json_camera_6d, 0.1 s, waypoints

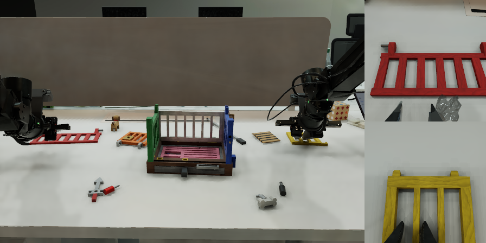R 344 46 893, 6 51 86, 100 3 -9, 18. L -368 32 828, -6 20 98, 100 -1 6, 25. Camera 343, 0 -95 -32
{"right": {"position": [0.344, 0.046, 0.893], "rotation": [0.076, -0.858, 0.507, 0.995, 0.033, -0.093], "gripper": 0.018}, "left": {"position": [-0.368, 0.032, 0.828], "rotation": [-0.025, -0.981, 0.195, 0.998, -0.013, 0.064], "gripper": 0.025}}

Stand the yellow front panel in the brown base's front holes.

{"right": {"position": [0.345, 0.049, 0.893], "rotation": [0.081, -0.856, 0.511, 0.995, 0.036, -0.097], "gripper": 0.000}, "left": {"position": [-0.368, 0.032, 0.829], "rotation": [-0.015, -0.981, 0.193, 0.997, -0.001, 0.071], "gripper": 0.026}}
